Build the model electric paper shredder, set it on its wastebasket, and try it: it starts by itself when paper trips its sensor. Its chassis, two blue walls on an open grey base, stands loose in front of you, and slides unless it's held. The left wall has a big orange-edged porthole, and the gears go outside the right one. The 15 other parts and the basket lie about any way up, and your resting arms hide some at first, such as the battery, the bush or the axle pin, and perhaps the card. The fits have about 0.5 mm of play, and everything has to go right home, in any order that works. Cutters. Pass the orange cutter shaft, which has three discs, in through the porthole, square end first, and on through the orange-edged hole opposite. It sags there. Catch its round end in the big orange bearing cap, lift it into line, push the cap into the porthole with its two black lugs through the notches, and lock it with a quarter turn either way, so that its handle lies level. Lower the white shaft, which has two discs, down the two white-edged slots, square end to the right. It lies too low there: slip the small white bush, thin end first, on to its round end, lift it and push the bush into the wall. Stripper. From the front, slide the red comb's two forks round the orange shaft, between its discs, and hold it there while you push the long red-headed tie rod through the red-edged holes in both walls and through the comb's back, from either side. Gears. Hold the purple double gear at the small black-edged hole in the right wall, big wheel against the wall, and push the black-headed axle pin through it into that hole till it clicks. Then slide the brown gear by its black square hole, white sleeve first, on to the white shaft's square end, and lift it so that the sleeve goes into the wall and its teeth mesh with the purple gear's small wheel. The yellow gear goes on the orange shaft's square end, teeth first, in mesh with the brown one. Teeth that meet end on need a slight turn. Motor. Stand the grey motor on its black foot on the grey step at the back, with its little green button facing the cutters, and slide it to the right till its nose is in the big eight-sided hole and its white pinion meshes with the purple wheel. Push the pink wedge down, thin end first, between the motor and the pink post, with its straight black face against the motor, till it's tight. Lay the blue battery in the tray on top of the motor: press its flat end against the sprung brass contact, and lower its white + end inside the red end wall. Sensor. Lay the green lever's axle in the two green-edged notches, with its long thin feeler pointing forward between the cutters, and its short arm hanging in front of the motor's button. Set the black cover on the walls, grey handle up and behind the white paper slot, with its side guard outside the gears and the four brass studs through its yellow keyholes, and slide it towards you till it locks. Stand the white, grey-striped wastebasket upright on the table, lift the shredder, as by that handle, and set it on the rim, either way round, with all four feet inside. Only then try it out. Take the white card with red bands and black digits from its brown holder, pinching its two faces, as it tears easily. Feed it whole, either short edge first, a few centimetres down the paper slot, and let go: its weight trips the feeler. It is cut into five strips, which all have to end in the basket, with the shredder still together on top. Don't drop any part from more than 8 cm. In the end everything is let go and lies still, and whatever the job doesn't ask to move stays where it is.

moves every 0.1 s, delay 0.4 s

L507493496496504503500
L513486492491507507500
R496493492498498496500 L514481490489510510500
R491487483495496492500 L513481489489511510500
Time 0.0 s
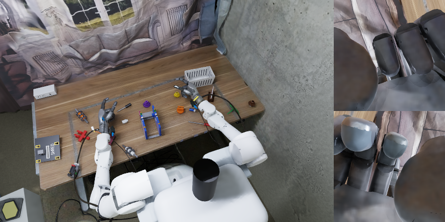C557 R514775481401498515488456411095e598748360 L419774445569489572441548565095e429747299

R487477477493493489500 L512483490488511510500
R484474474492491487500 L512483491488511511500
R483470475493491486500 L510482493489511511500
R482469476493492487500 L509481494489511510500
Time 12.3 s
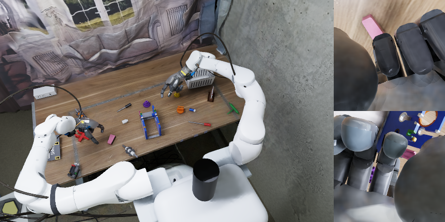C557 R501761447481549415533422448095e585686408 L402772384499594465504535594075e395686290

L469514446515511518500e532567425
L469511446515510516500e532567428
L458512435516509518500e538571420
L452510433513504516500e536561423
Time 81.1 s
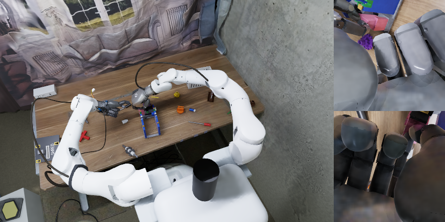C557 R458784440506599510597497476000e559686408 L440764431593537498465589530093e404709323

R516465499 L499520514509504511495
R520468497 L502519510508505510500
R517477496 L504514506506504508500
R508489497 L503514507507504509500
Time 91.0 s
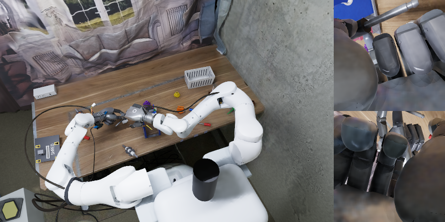C557 R446761401468592521560537430035e571703406 L435778420585551486474564572014e401711307

Re503507498 L500496479496501495490
Re503508497 L500496482497501496490
R501503499 L500498484497500497490
L501498487497500498490
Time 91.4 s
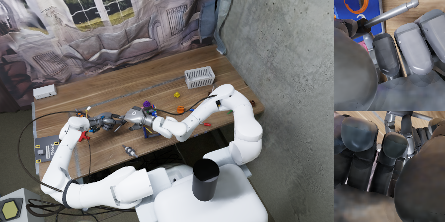C557 R446761400467592521560537429035e570706405 L436775410590539480483574566014e400709303

L501499489497501498490e501503494
L501498491e501504495
L501499493499500498490
L502500491498500497490
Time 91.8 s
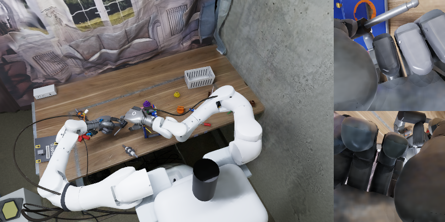C557 R445761400467592521560537429035e570707404 L436773404592533477488577563014e399708299

L501500491498500498490
Re503506498 L500500495
Re503506498 L500500497
hold
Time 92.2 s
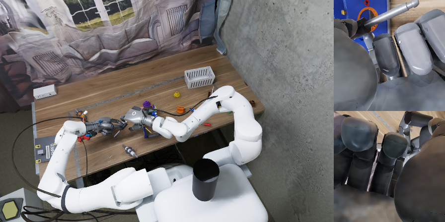C557 R445761400467592521560537429035e570707404 L436772402592530476490578562014e399708298

hold
hold
hold
hold
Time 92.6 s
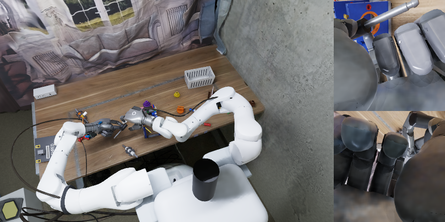C557 R446762400467592520560537429035e571709403 L436771400593529476491579561014e399708297

hold
hold
R496507501501500502500
R493513502501501504500
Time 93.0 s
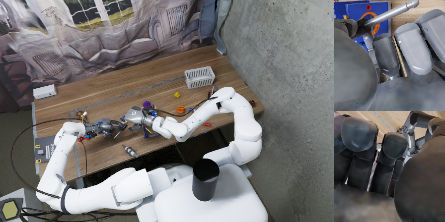C557 R445761400467592521560537429035e571709403 L436771400593529476491579561014e399707297

R495513500
R496511499500500501500
R494508501
R495509501501500501500e501513493
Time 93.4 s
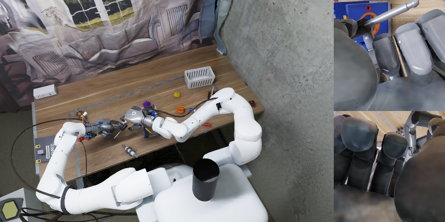C557 R444763401464591522558540429035e571711403 L436771400593529476491579561014e399707297

R496507500e502513493
R497509499
R497508500
R496506501
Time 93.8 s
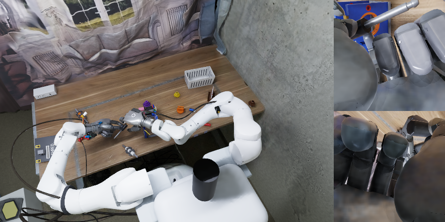C557 R442767402463590523558542430035e571715401 L436771400593529476491579561014e399707297

R497504501
R498502500
hold
R499499498
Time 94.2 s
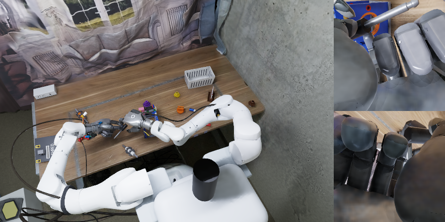C557 R441770402463590523557541429035e571718399 L436771400593529476491579561014e399707297

R499499498
R499499498
hold
hold
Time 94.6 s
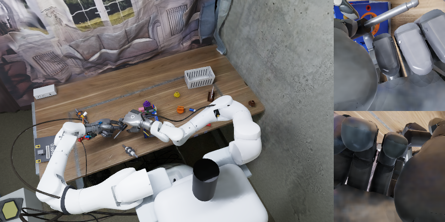C557 R441771402463590523557541429035e570719399 L436771400593529476491579561014e399707297

hold
R500501500500500501463
R500501500500500501463
R501501501500500500488
R501501501500500499488
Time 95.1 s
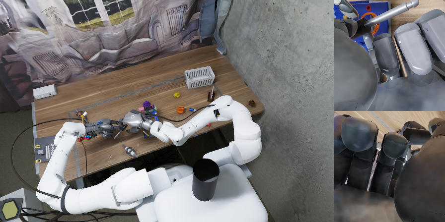C557 R441770402463590523557541429035e570719398 L436771400593529476491579561014e399707297

R500501501500500500488
hold
hold
hold
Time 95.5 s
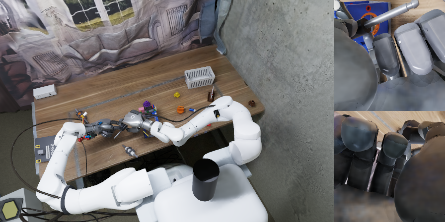C557 R441770402463590523557542429015e571719398 L436772400593529476491579561014e399707297

hold
L500500500500500500523
L500500500500500500523
L500500500500500500517
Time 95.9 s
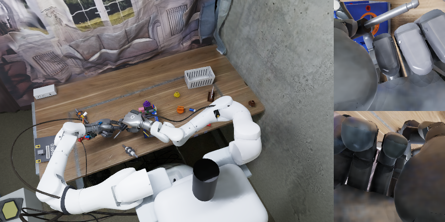C557 R441770402462590523557542429015e571719398 L436772400593529476491579561014e399707297

hold
hold
hold
hold
hold
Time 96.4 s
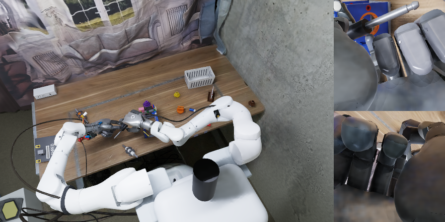C557 R441771402463590523557542429015e571719398 L436772400593529476491579561031e399707297

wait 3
L493498502
L487496503
L485496505
L488496505
L491496504
L495498502
L496499502
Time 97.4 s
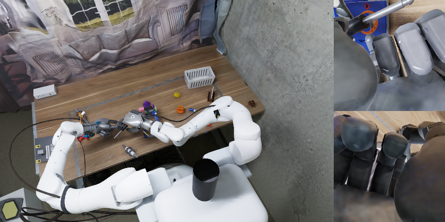C557 R441771402462590523557542429015e571719398 L432771401592530476491579561031e399707298

L495499502
L493498502
L493498502
L495499502e502506504
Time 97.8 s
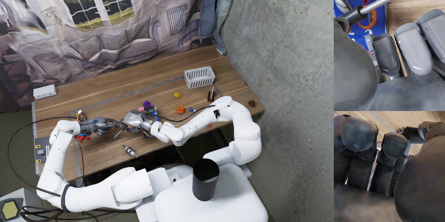C557 R441771402462590523557542429015e571719398 L430769402593530476490579561031e399708300

L498500501e502506502
hold
L501501499
hold
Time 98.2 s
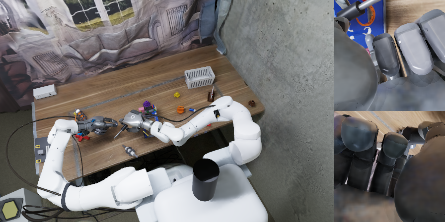C557 R441771402462590523557542429015e571719398 L427769402592530476490579561031e399708301

hold
hold
R511499505498500502490 L501501500500500500540
R522498510495500504490 L500500500500500500540
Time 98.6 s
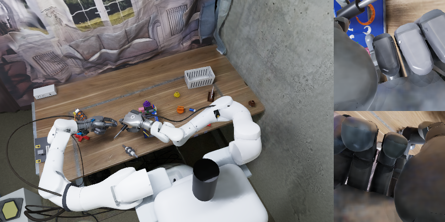C557 R441771402462590523557542429015e572719398 L427768403593530476490579561031e400709301

R531498517493501505490 L505497507502504503540
R533495517492501507490 L509493514504507506526
R529494515493502507490 L512489518505507505515
R529492515494502507490 L512489517505508506500
R529490515495502508490 L512491516505509507500
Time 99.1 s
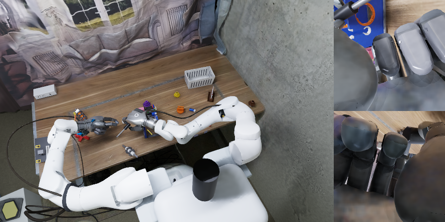C557 R448770405458589518555540427015e582719397 L427769403591531475490579561079e400709302

R531490518495503507490 L512490517506509507500
R531488516496503506490 L511490516506509508500
R531485516498503505490 L511491515506510508500
R529485515499503505490 L512491514506510507500
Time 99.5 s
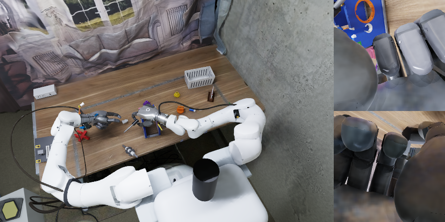C557 R461767412448585510549539422015e600717393 L431766410584543466490573568093e401709309

R529485515500503503490 L511492514506509507500
R530484515 L509492513506509508500
R529483515502502501490 L509492512506509508500
R529483516504502499490e524482485 L510492512506509508500
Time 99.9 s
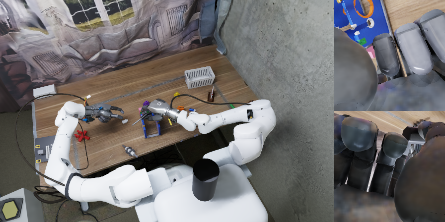C557 R471762417443582509543539419015e612712389 L434764414575553461491567574093e401709314

R531486515504501497490 L510493511505510508500e501489516
R530487515504501496490 L511493511505510508500e501488516
R531493516505500495490 L507493512506509509500
R532498517506498493490 L507492513506509508500
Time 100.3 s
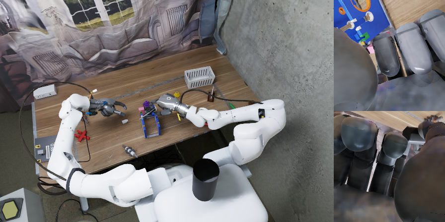C557 R483756423443581513541541419015e622705383 L437762419563565457492560580093e402707320

R533503518505498492490 L509492511506510508500
R530510520505499492490 L510493511506510508500
R518508512503499496490 L507495507503506504500
R520513510502499495490 L507495507503506504500
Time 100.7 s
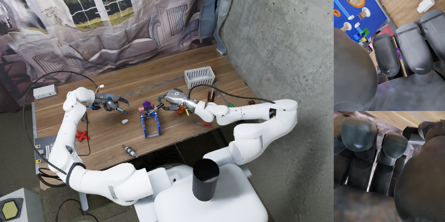C557 R495753428448584517545544422015e629698378 L440760423549575455496553584093e403704325

R525516511503497494490e509516478 L505497508504507507500e501489509
R532522514502497493490e510517475 L509494510505509508500e502487511
R537523515503496492490e510515475 L508493510506510509500
R543528518504496491490e509510479 L508493511506510508500
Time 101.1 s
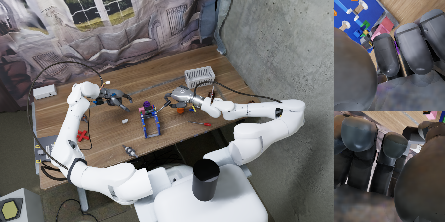C557 R503757434455587521550544426015e632695374 L442758426537582455501548588093e405702330

R536523515503498493490e507507484 L510493513507511509500
R525515510501500495490 L512492515508512511500
R510506504 L514490516508514512500
L515489516508514512500
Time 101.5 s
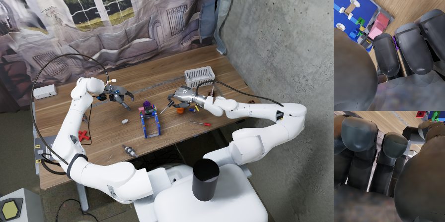C557 R510762437458588522555543429015e633697371 L444756430523588457507542590093e406699334

R501502501 L514490516508514512500
L514490516508514512500e508484516
L515490517508514512500e510483517
Re501508494 L514489519508514513500
